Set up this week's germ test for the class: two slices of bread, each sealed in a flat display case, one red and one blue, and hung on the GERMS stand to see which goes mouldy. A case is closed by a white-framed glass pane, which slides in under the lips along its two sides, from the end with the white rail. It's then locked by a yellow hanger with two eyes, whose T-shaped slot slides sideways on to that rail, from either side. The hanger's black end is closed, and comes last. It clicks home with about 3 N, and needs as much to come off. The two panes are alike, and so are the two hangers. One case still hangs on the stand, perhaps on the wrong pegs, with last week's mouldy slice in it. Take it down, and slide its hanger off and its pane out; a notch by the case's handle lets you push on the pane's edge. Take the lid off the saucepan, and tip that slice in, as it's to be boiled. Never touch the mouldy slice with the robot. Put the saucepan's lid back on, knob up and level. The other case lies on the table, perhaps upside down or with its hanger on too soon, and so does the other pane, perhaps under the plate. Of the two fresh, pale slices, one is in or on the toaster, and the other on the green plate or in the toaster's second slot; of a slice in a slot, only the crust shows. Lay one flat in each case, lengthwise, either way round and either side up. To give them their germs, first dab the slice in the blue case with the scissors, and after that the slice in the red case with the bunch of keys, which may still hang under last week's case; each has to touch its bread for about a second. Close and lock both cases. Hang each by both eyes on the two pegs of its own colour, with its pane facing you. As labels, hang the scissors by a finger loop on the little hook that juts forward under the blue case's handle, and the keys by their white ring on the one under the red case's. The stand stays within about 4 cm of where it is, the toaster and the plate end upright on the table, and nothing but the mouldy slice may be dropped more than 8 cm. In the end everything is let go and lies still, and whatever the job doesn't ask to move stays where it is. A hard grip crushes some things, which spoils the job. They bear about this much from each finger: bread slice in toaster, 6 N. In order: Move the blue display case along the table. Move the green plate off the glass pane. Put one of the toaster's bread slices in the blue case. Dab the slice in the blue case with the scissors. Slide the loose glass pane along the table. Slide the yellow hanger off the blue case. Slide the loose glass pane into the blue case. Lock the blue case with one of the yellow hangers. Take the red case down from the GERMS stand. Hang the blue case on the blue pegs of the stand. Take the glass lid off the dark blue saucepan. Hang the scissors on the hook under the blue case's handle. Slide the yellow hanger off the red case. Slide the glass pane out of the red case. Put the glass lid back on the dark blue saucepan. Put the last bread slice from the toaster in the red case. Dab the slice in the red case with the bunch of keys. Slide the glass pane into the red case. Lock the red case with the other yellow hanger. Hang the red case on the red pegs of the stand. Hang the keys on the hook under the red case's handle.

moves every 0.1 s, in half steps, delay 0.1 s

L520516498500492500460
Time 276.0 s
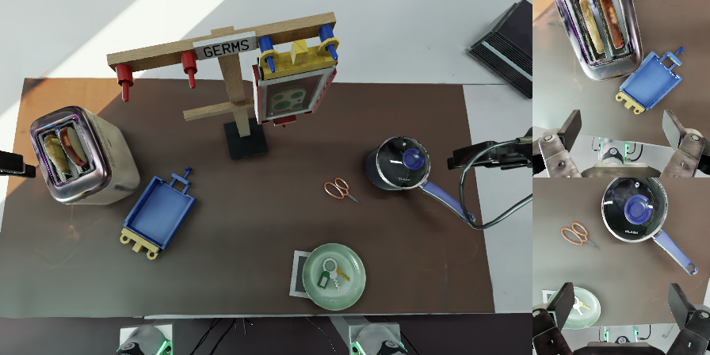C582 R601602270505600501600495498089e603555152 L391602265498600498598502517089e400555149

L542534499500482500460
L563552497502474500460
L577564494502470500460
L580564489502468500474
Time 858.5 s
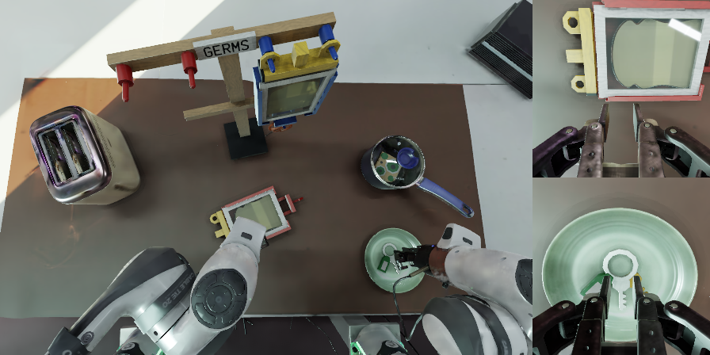C582 R608675218499600496596502529024e610555114 L492664229502600504592497539030e413556146

L640536622491500505500e639582626
L635542611492500503500e630592617
L624548598490500503500e617598605
L613548585490502501500e604598594
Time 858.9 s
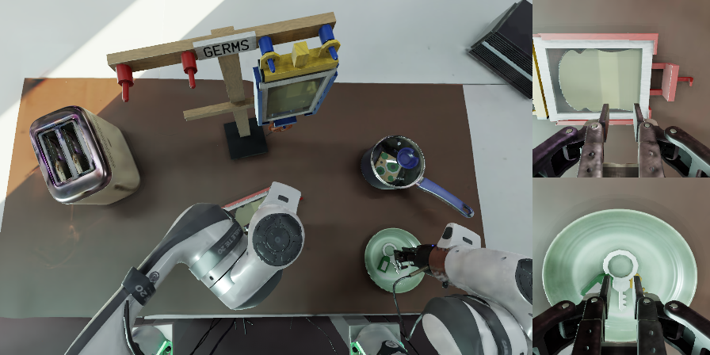C582 R607675218499600496596502529024e610555114 L509667247500600504592498538030e429564161

L597548569490502501500e588594580
L579542551492500501500e571582564
L559534533492500499500e553564546
L541526514492500499500e535546530
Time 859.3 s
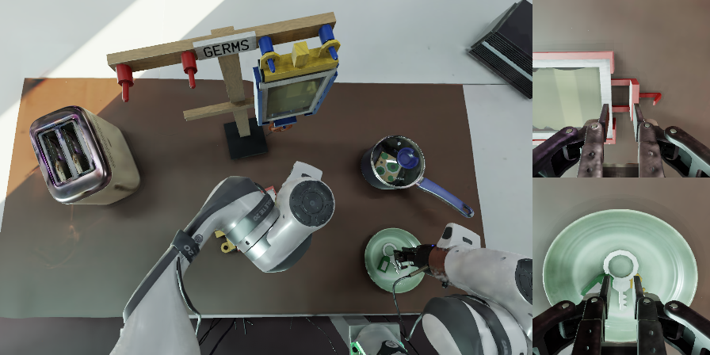C582 R607675218499600496596502529024e610555114 L520672258499600504593499537030e439574171

L528518503490500499500
L519514496490500499500
L517514494490498499500
L517516492492498499500
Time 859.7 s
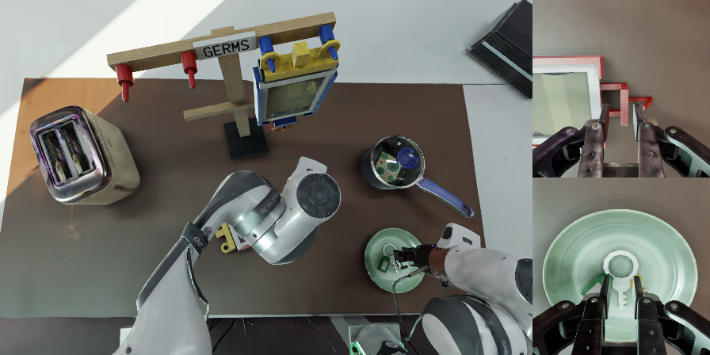C582 R607675218499600496596502529024e610555114 L523672260500600503593499537030e442577173

L517518490492498501500
L515518494494500501500
L513514495
L510508497
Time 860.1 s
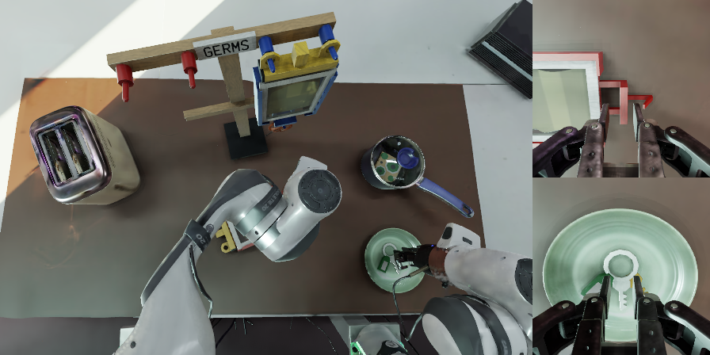C582 R607675218499600496596502529024e610555114 L524674259500600500593500538030e443578174

L506500499
L500496498
L496494500
L494496499
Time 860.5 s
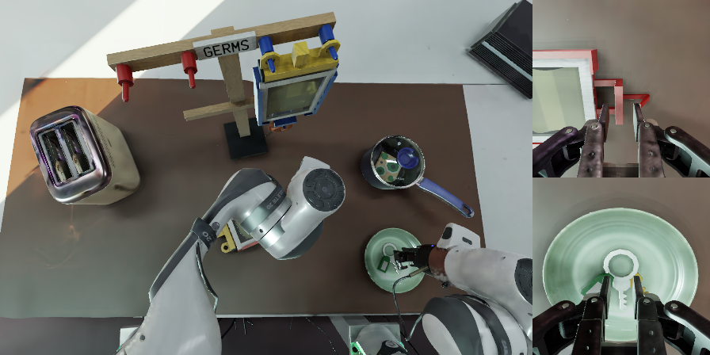C582 R607675218499600495596502529024e610555114 L525675259500600500593500537030e444580175

L494496499
L494498497
L496498498
L496498496
L496498496
L496498496
L496516498
L498534498
L498536500
L502540502
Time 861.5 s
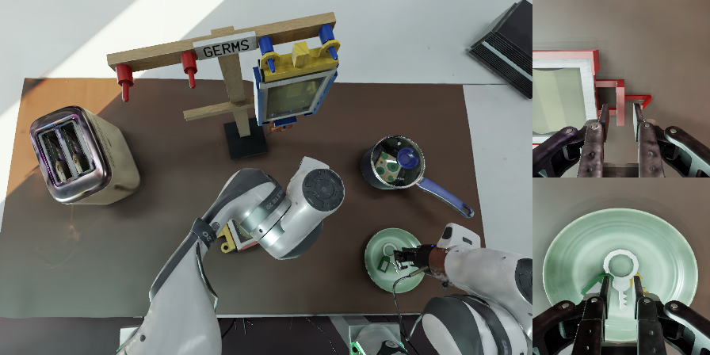C582 R607675218499600496596502529024e610555114 L524676259499600499593501538030e444580175

L505542507
L507544507
L507544507
L509536507
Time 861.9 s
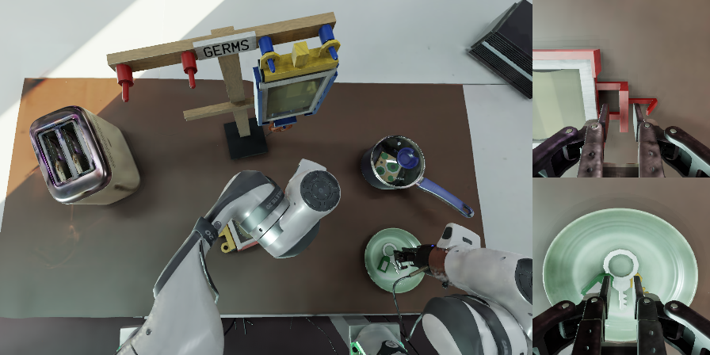C582 R607675218499600495596502529024e610555114 L524680258498600499593502538030e445581175

L509532507
L509530507
L509530507
L509532507
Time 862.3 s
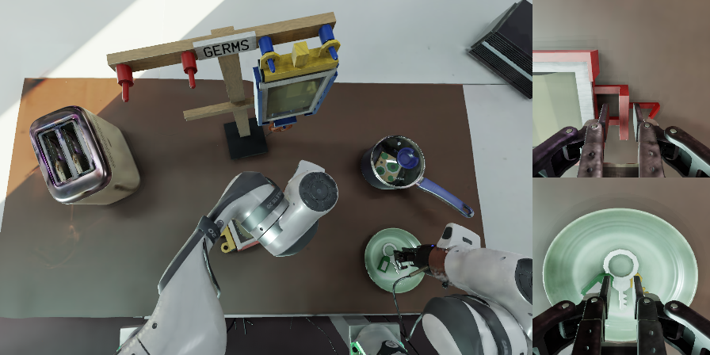C582 R607675218499600495596502529024e610555114 L524683258498600499593502538030e445582176

L509534507
L509534507
L509528507
L509522507
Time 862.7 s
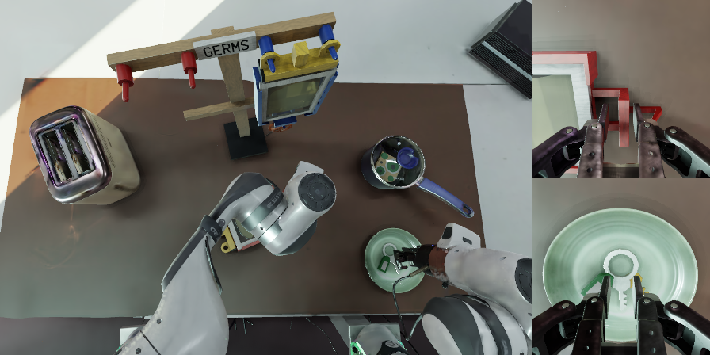C582 R607675218499600495596502529024e610555114 L524686258498600499593502538030e446582176

L509516507
L509514507
L506512505
L504510502
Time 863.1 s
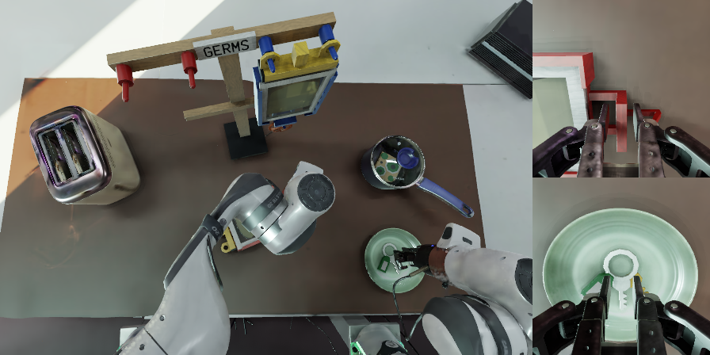C582 R607675218499600495596502529024e610555114 L524687259499600500593501538030e446583177

L504506502
hold
hold
hold
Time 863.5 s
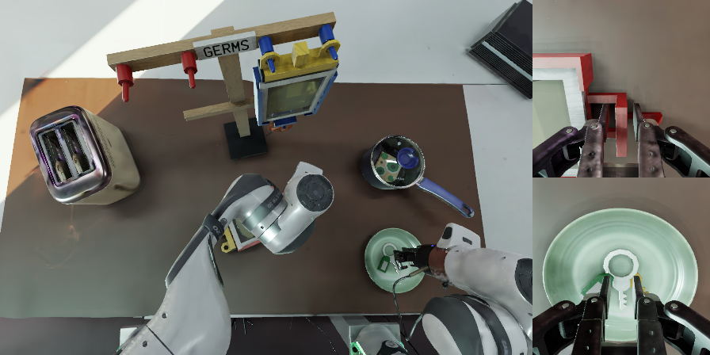C582 R607675218499600495596502529024e610555114 L525689259499600500593501538030e446583177

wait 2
L502498500500498498470
L502498500500498498470
L500498500500500500471
L496500498498500502488
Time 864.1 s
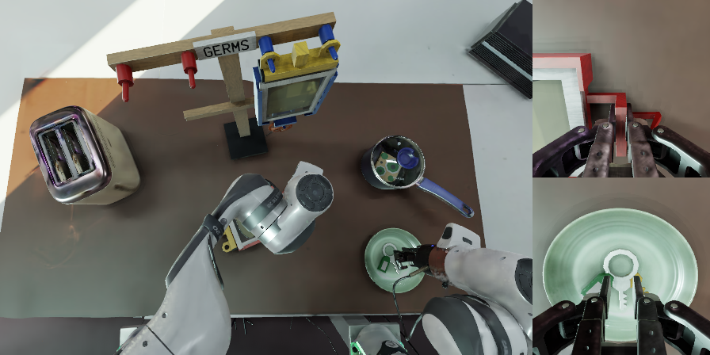C582 R607675218499600495596502529024e610555114 L525688259500600500593500538012e446583177

L496500498498500502488
L496500498498500502488
L496500498
L496500498
L496500498
L496500498
L494476497497500506490
L492452495495500510490
L487436489497514512490
L486426484498526514490
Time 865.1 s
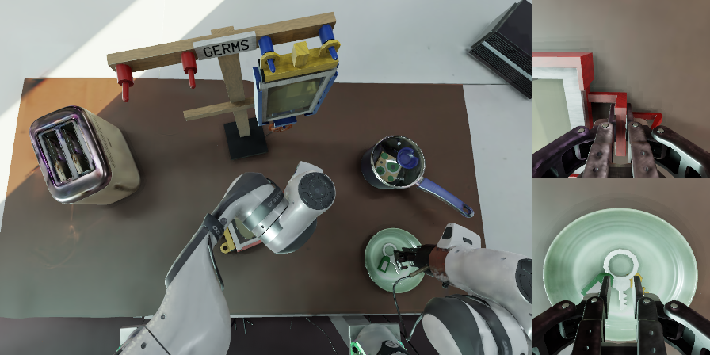C582 R607675218499600496596502529024e610555114 L524687258497600497593503537012e446583177

L479430476502540514490
L469436468504548515490
L464440462506554515490
L456444457506556517490
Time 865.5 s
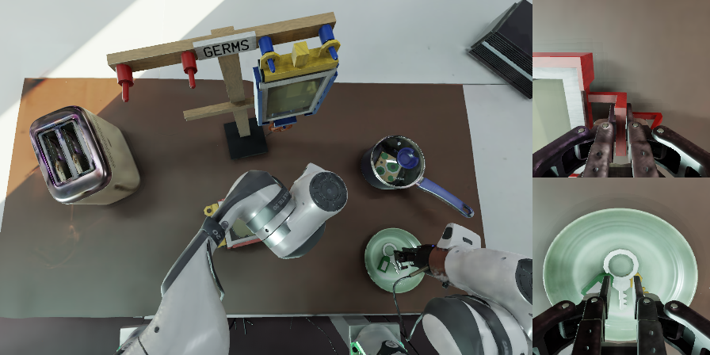C582 R607675218499600496596502529024e610555114 L523680255492600496598509520012e445582175

L451446452508556517490
L447446450508556517490
L447444450510556519490
L445444450512556519490
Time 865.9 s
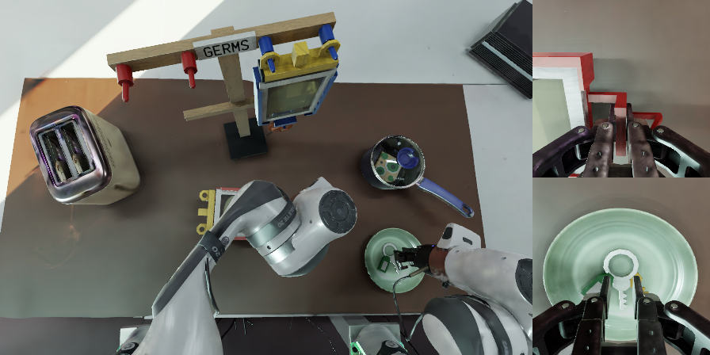C582 R607675218499600496596502529024e610555114 L519676249485599499599515492012e443577171

L447442452514556522490
L449442452516554522490
L449442454518554522490
L450442456520554522490
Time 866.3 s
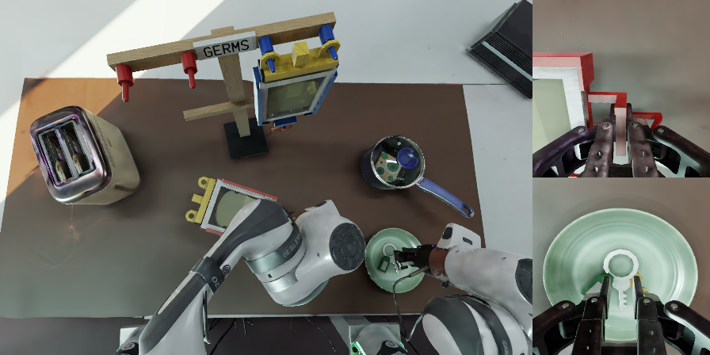C582 R607675218499600496596502529024e610555114 L514672242477597507591524467012e439571165

L450442456522554522490
L452442459524554523490
L454442463526552523490
L458442465528552523490
